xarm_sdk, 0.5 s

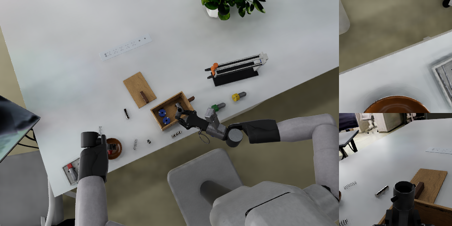R 449 46 156, 75 64 -17, 60 -76 -23, 25. L 460 408 47, 1 -1 -100, 34 94 0, 20. Camera 283 172 1120, 20 -9 -98, -41 -91 0
right.set_servo_cartesian([449.5, 45.6, 156.0, -127.2, -73.2, -13.2])
right.set_gripper_position(301)
left.set_servo_cartesian([460.0, 408.4, 46.9, -179.8, 0.5, 160.4])
left.set_gripper_position(238)

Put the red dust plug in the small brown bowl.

right.set_servo_cartesian([449.4, 45.5, 155.9, -127.3, -73.3, -13.1])
right.set_gripper_position(146)
left.set_servo_cartesian([458.9, 408.7, 35.4, -180.0, 0.3, 160.3])
left.set_gripper_position(0)
